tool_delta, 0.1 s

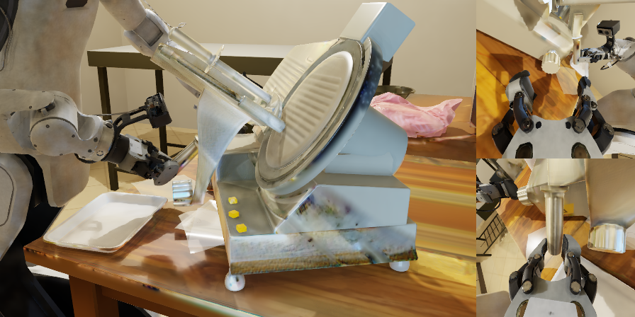R -141 314 873, 74 49 46, 30 36 -88, 29. L -41 288 1073, 4 18 -98, -82 -56 -14, 84. Camera 387, 0 32 95, 100 1 0

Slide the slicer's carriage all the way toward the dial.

R494475511501500501491 L500500500500500500501
